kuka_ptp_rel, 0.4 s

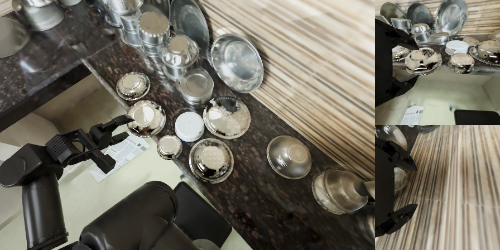R joints -1 -11 -32 -148 -2 67 46, 481 -344 256, 94 23 -24, 25 -97 3, 103. L joints 47 9 77 -102 -33 -67 -46, 122 544 57, 75 0 -66, -66 1 -75, 82. Camera 102 200 698, 27 24 -93, 66 -75 0

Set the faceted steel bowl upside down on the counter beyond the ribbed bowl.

L: PTP_REL {A1 -9.66, A2 -1.16, A3 4.65, A4 11.15, A5 -19.51, A6 -12.36, A7 19.45}
L: GRIP(92.1)
